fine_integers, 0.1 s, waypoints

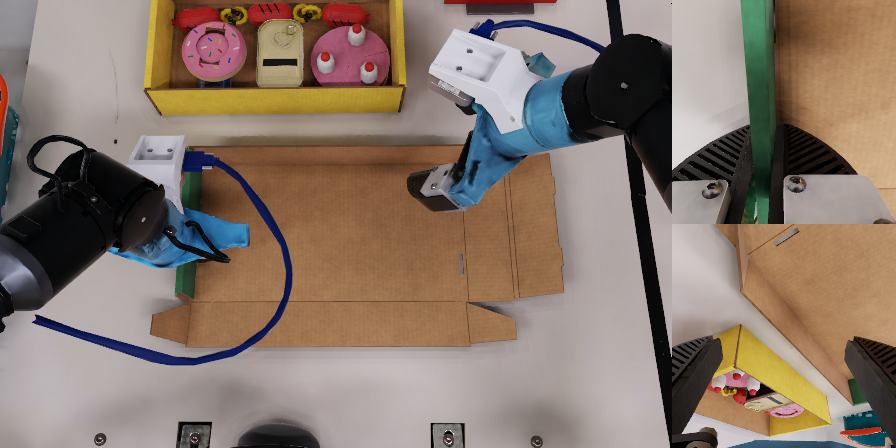R 375 -142 254, 22 41 -88, -85 52 4, 95. L 273 146 172, 7 -1 -100, 1 -100 1, 10. Camera 122 -29 834, 27 1 -96, 0 -100 -1
37473,-14159,25397,-13187,23699,3706,9548,27308,14647,17236,31341,98,1074,966

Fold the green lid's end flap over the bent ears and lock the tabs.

37957,-14808,25494,-12232,24183,3068,9595,26767,16202,16983,31438,-93,799,0
